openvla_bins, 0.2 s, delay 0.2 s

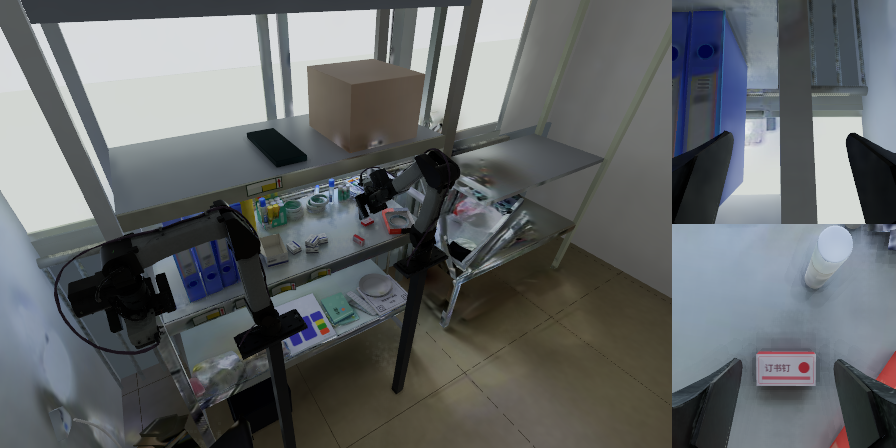R 138 -44 1538, -44 25 86, 79 -35 50, 73. L -501 185 892, -27 48 83, -85 28 -44, 87. Camera 901, 0 -82 -58

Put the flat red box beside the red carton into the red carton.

128 131 130 125 129 127 215 128 128 128 128 128 128 255
